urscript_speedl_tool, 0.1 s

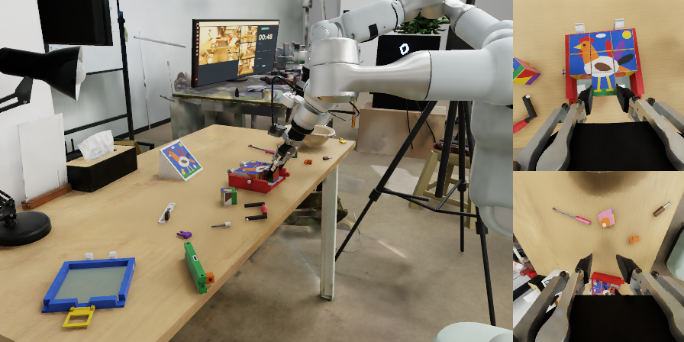R 126 343 1461, -30 95 5, 85 29 -43, 47. L 49 446 1232, -43 87 23, 46 0 89, 38. Camera 484, 0 33 94, 100 0 0

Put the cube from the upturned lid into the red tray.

speedl(in_tool([0.000, 0.000, 0.000, 0.00, 0.00, 0.00]), a=5) # right
rq_move(134) # right
speedl(in_tool([-0.010, 0.000, 0.012, 0.00, 0.00, 0.00]), a=5) # left
rq_move(178) # left
